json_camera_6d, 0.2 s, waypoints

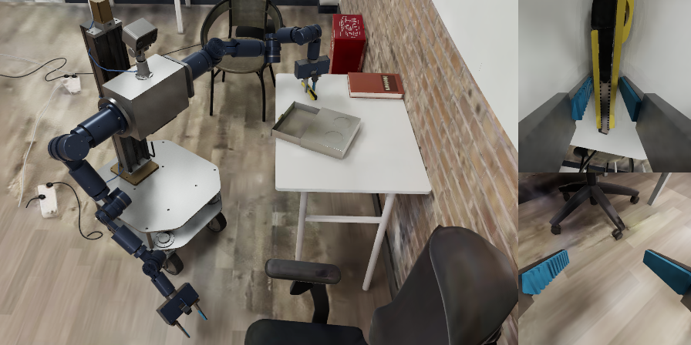R -256 623 1937, 57 81 16, -62 55 -55, 91. L 246 -404 2313, -1 71 71, -94 23 -24, 33. Base. Camera 1351, 0 -71 -70
{"right": {"position": [-0.256, 0.623, 1.937], "rotation": [0.534, -0.213, -0.818, -0.625, 0.552, -0.552], "gripper": 0.091}, "left": {"position": [0.246, -0.404, 2.313], "rotation": [0.333, 0.666, -0.667, -0.943, 0.231, -0.240], "gripper": 0.033}, "base": [0.000, 0.000, 0.000]}

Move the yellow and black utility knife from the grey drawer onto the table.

{"right": {"position": [-0.256, 0.623, 1.937], "rotation": [0.534, -0.213, -0.818, -0.626, 0.551, -0.552], "gripper": 0.091}, "left": {"position": [0.245, -0.404, 2.312], "rotation": [0.332, 0.663, -0.671, -0.943, 0.229, -0.241], "gripper": 0.046}, "base": [0.000, 0.000, 0.000]}
